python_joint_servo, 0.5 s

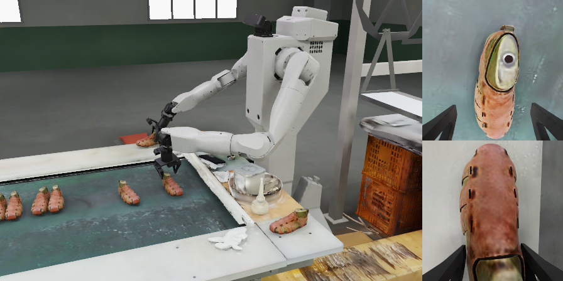R joints -2 -64 24 93 -65 -41 -14, 561 -498 42, 52 -7 -85, 10 -99 14, 53. L joints 37 20 -47 -75 -38 50 86, 603 44 45, -7 -19 -98, -96 -25 12, 74. Camera 981 1777 865, -31 -89 -34, -94 33 0
right.servo_j([-0.037, -1.110, 0.422, 1.617, -1.142, -0.720, -0.246])
right.gripper.move(0.053)
left.servo_j([0.641, 0.341, -0.829, -1.314, -0.659, 0.869, 1.503])
left.gripper.move(0.074)

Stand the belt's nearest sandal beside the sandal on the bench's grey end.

right.servo_j([-0.050, -1.180, 0.450, 1.674, -1.237, -0.717, -0.298])
right.gripper.move(0.073)
left.servo_j([0.609, 0.288, -0.843, -1.236, -0.667, 0.842, 1.416])
left.gripper.move(0.075)
